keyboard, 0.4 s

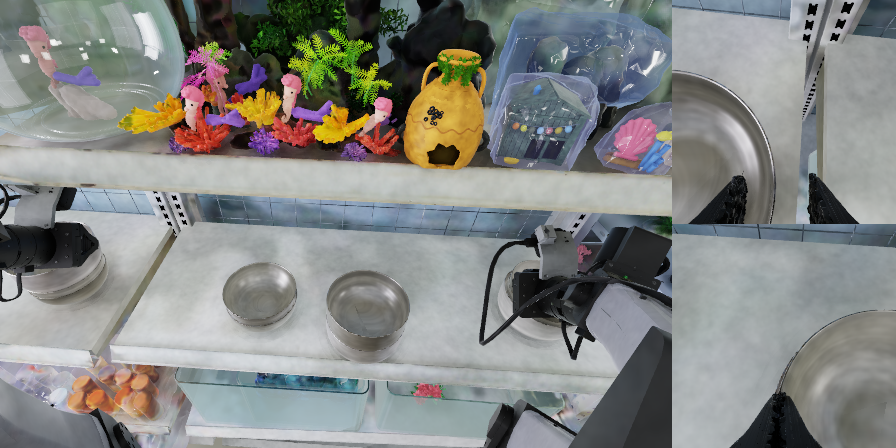R 320 461 352, -3 68 73, 100 1 3, 3. L -419 424 395, 1 70 71, 100 -4 3, 33. Camera 555, 1 68 73, 100 -2 0

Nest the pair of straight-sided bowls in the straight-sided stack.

R> a6 r7 s9 k1 q7 j1 x3 L> a1 f9 w3
